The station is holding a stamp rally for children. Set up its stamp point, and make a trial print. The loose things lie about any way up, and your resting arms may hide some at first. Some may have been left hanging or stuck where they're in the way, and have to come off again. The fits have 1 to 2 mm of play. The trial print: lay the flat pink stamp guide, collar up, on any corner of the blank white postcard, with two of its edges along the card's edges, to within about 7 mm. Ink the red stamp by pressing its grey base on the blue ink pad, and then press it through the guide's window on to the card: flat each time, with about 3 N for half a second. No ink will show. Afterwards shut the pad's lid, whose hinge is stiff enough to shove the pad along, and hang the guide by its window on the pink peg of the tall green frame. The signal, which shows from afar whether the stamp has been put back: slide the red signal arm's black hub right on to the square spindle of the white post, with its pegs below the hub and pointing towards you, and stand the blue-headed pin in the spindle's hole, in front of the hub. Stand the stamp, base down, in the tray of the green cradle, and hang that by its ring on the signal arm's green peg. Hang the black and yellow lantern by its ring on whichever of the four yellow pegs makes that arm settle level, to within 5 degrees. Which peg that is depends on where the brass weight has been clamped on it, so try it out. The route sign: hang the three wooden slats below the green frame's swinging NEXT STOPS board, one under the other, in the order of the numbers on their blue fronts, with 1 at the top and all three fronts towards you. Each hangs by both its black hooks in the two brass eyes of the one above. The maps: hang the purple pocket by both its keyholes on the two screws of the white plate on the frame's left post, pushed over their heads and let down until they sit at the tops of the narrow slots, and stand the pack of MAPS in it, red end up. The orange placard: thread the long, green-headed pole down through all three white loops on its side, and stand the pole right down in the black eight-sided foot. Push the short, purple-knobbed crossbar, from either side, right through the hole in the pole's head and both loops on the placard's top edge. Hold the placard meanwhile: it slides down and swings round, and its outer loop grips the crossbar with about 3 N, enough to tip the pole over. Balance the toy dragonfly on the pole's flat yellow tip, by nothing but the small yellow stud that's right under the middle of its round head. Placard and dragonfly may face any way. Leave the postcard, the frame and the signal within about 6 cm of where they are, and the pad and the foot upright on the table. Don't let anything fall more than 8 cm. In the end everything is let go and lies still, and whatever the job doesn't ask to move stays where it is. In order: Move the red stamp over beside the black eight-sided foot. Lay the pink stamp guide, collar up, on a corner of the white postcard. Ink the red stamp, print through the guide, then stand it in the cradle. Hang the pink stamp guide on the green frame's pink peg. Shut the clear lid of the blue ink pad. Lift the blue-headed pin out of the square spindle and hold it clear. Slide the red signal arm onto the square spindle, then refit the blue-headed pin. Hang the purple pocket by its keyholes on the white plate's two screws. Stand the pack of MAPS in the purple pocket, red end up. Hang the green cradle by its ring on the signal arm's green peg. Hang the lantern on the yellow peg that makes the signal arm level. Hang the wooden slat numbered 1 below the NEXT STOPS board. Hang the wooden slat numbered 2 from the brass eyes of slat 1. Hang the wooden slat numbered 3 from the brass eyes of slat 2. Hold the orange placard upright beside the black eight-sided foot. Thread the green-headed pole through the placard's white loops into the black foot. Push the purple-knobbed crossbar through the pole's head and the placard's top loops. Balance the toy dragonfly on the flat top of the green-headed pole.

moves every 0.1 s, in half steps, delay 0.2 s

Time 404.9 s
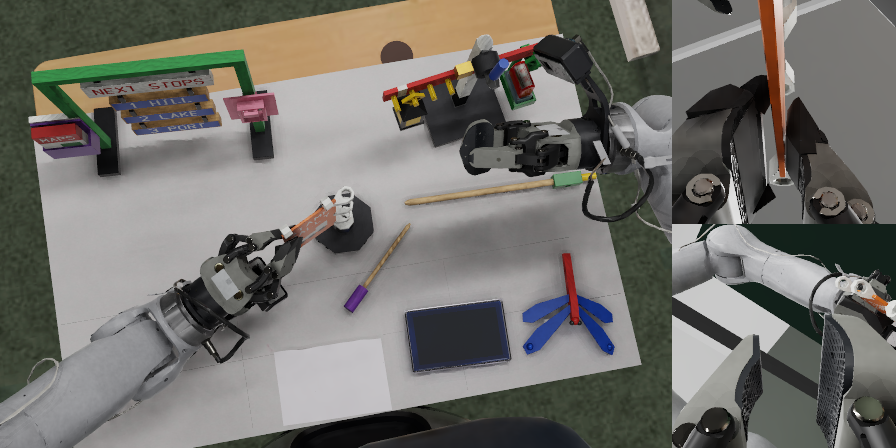C580 R534720308403482487478583551024e615709243 L488745291579473555443497582003e407699218

R526532500470516483539
R529536498471514481520
R530538501468514483508
R532538501468514483500
R534540501470514483500
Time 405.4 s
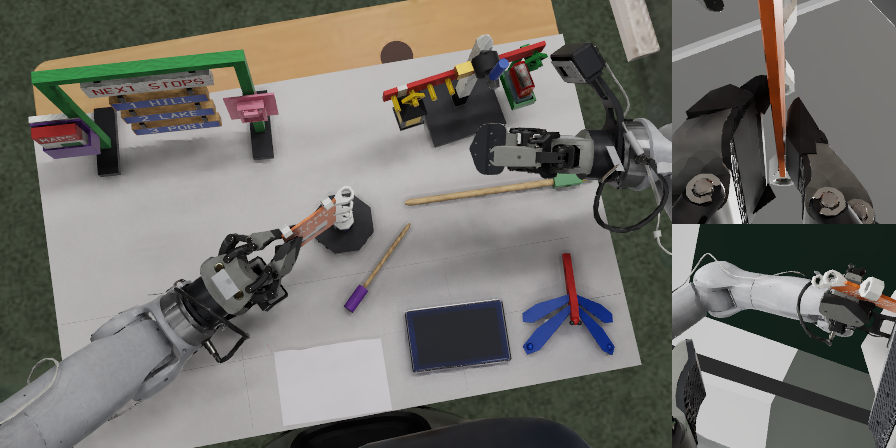C580 R538724309400490500491593535075e623706238 L488745291579473555443497582003e407699218

R536538502470514483500
R538540502468514483500
R538542502470514483500
R540544504470514483500
R540544504468514483500
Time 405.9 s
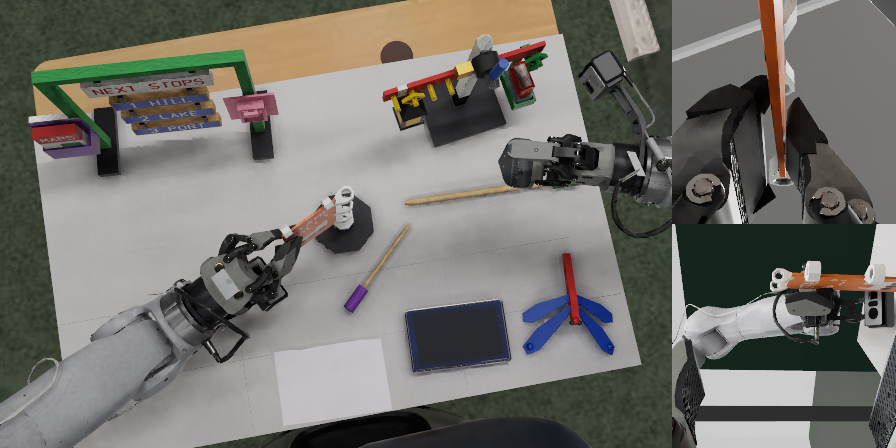C580 R547735311402509516510599505076e631699232 L488745291579473555443497582003e407699218

R540544504470516483500
R540544504470516483500
R542546503468514485500
R544544505470514485500
R545544507470516483500
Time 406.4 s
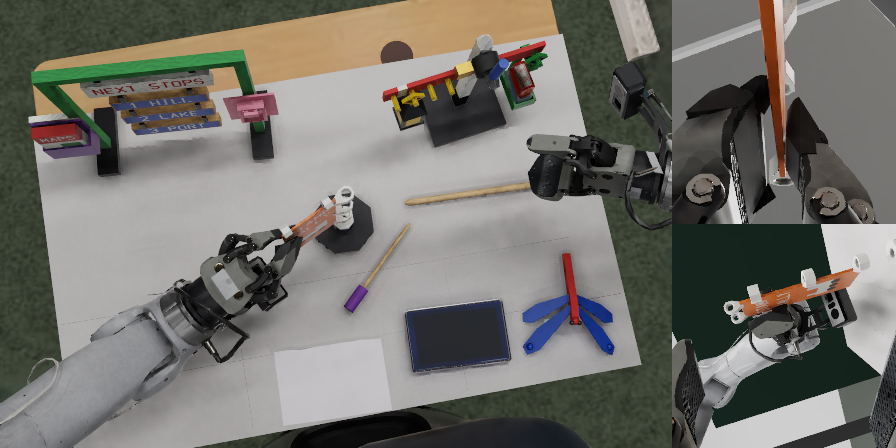C580 R556745313407527524522595478076e636694229 L488745291579473555443497582003e407699218

R543542509470516483500
R543542509470514483500
R543542509472514485500
R541542511472516485500
R539542508470516483500
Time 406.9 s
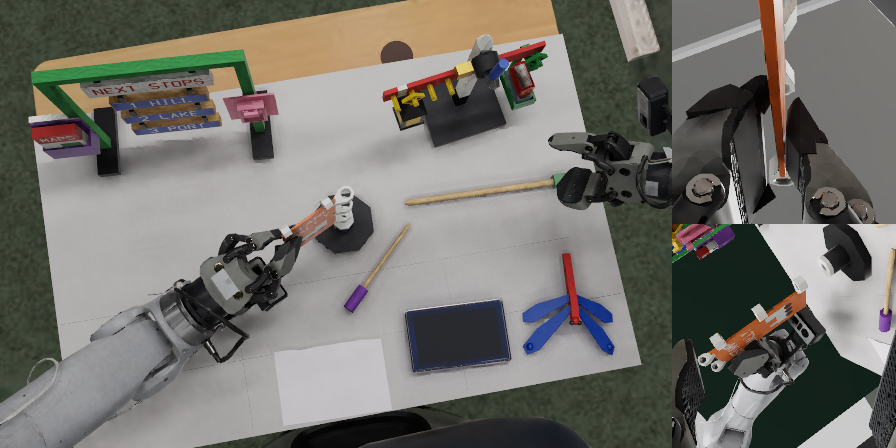C580 R568757314416549525530579447076e637692230 L488745291579473555442497582003e407699218

R537540508470516485500
R537538510472516485500
R535540510472514485500
R533538509470514485500
R531534509470516485500
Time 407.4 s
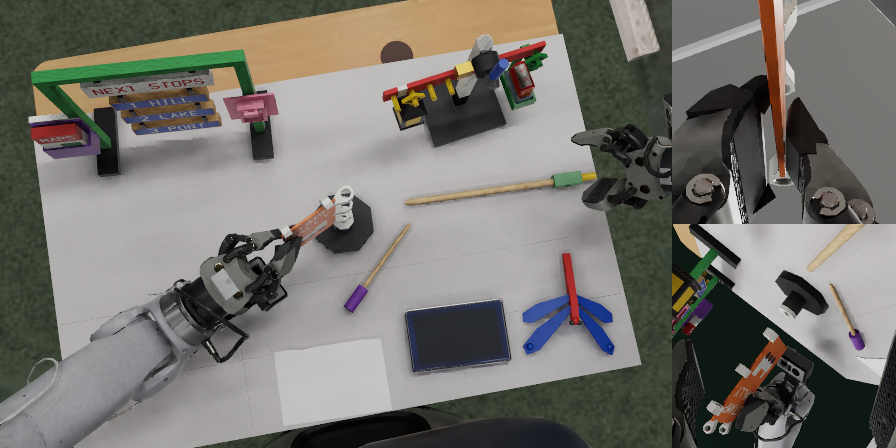C580 R578767316427565521531559425076e636692232 L488745291579473555442497582003e407699218

R529532511472516485500
R529532509472514485500
R525530508474514488500
R511518508483510493500
R509516507485508494500e485492530
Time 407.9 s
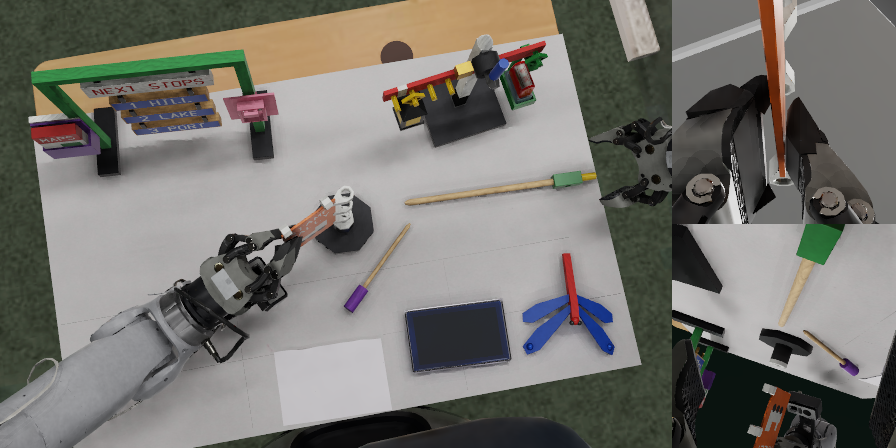C580 R589778317441580509525528407076e630695239 L488745291579473555442497582003e407699218

R514518504483508491500e484488534
R517516505483508489500
R507508505489506494500
R508508503489504492500
R508508503489504492500
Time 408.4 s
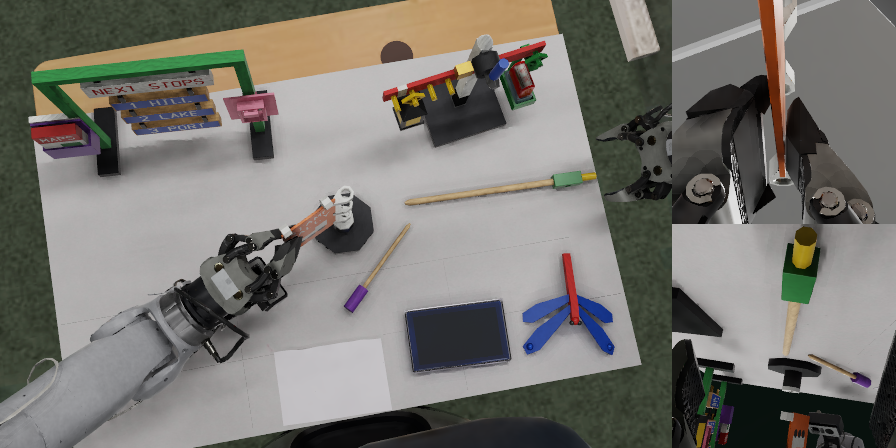C580 R592782318447585501519513403076e626693247 L488745291579473555442497582003e407699218

R512510504487504492500
R510510504487506492500
R510508504489504492500
R506504503495500495500
hold
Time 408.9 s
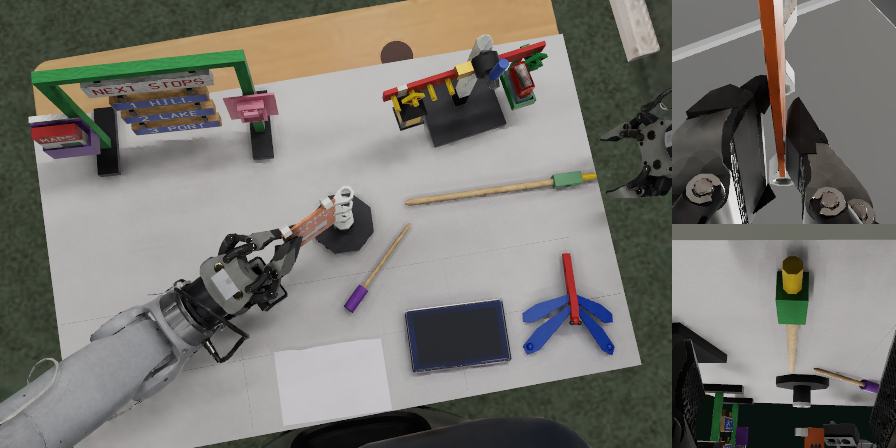C580 R594784318451587495514502401076e623687254 L488745291579473555442497582003e407699218

hold
hold
hold
hold
R478512497500502500466
